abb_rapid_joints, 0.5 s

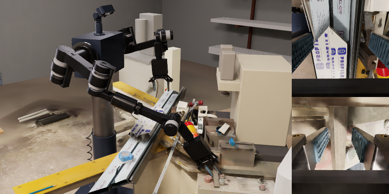R joints -20 72 -26 101 36 -98, 756 -317 -22, 54 21 -81, 82 6 56, 37. L joints -15 55 -103 82 -94 19, 332 179 181, 9 1 -100, 99 6 9, 81. Camera 897 -1680 847, -32 88 -34, 94 34 0
T_ROB_R: MoveAbsJ [-20.4,71.6,-25.7,100.9,35.8,-98.1], vmax, fine, tool0;
T_ROB_R: g_MoveTo 37.3;
T_ROB_L: MoveAbsJ [-14.6,54.7,-103.0,81.6,-94.3,18.6], vmax, fine, tool0;
T_ROB_L: g_MoveTo 81.3;

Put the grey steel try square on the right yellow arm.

T_ROB_R: MoveAbsJ [-20.9,74.6,-21.1,104.0,35.8,-101.7], vmax, fine, tool0;
T_ROB_R: g_MoveTo 0.0;
T_ROB_L: MoveAbsJ [-14.6,54.8,-103.0,81.7,-93.9,18.5], vmax, fine, tool0;
T_ROB_L: g_MoveTo 83.7;
